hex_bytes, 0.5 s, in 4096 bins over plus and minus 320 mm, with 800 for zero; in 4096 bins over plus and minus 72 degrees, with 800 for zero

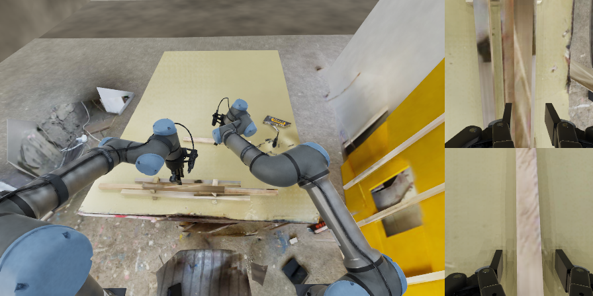R -60 967 879, -46 89 1, 13 5 99, 55. L -207 809 507, 2 100 -6, -10 -5 -99, 35. Camera 951, -2 76 65, 100 3 0

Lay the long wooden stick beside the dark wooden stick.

8047FE7F4800800800DBF800801803800800800994
